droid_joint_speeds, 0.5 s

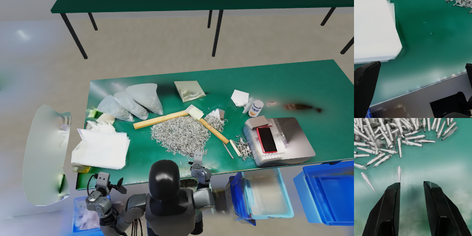R joints -19 4 -16 -36 53 92 -53, 253 -164 33, 58 -15 -80, -23 -97 1, 21. L joints 15 39 77 -50 -14 79 -85, 153 286 183, 76 -29 -58, -32 -95 5, 82. Camera -132 -34 1167, 53 -2 -85, -6 -100 -2

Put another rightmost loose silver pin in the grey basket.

[0.00, -0.01, -0.01, 0.00, 0.01, 0.00, 0.00, 0.74, 0.00, 0.00, 0.00, 0.00, 0.00, 0.00, 0.00, 0.00]
